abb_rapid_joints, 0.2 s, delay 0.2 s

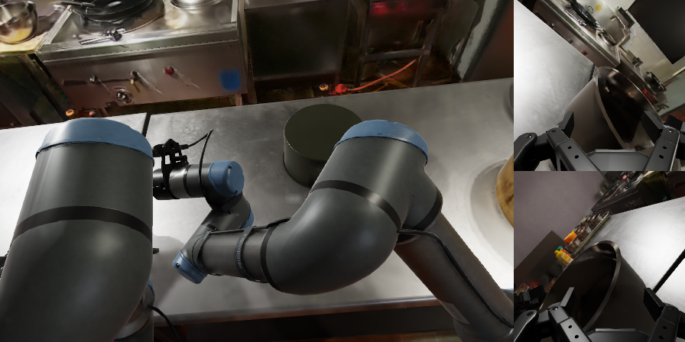R joints -27 -134 -91 28 108 36, 425 422 204, 13 95 -29, 70 -29 -65, 88. L joints 15 -71 -140 -106 27 95, 308 574 207, 95 -9 -31, 15 -74 66, 88. Camera -18 -7 827, 61 12 -78, 7 -99 -10
T_ROB_R: MoveAbsJ [-27.1,-134.1,-91.3,28.2,108.2,36.4], vmax, fine, tool0;
T_ROB_R: g_MoveTo 87.6;
T_ROB_L: MoveAbsJ [15.3,-70.6,-139.8,-105.9,27.3,95.0], vmax, fine, tool0;
T_ROB_L: g_MoveTo 87.6;

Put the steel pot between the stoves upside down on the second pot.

T_ROB_R: MoveAbsJ [-26.5,-134.2,-90.9,27.9,107.7,36.6], vmax, fine, tool0;
T_ROB_L: MoveAbsJ [14.7,-69.8,-140.2,-105.5,26.8,94.1], vmax, fine, tool0;
